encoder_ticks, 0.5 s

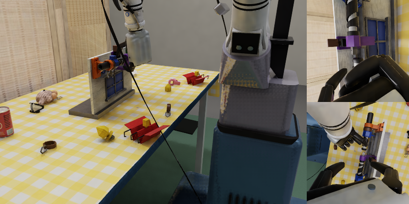R joints -2 67 118 -108 36 2 4, 401 30 368, -5 26 -97, 98 20 0, 50, tips -7 65 135, -6 135 142, -14 89 85, -32 88 81, -51 93 79. L joints -101 -62 -2 -80 -155 47 1, 412 67 195, 85 -20 -48, -48 4 -88, 38, tips 13 66 135, 15 126 141, 20 86 84, 37 87 77, 55 94 72. Camera -49 878 391, 36 -86 -35, -92 -39 0
2022,2807,3395,820,2453,2070,2097,50,-7,65,135,-6,135,142,-14,89,85,-32,88,81,-51,93,79,896,1346,2021,1133,286,2582,2056,38,13,66,135,15,126,141,20,86,84,37,87,77,55,94,72

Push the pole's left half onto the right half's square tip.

2022,2807,3395,820,2453,2070,2097,57,-7,66,135,-6,134,142,-14,89,85,-32,88,81,-51,93,79,901,1317,2018,1180,284,2599,2068,26,13,68,134,15,123,141,20,86,84,37,87,77,56,94,73
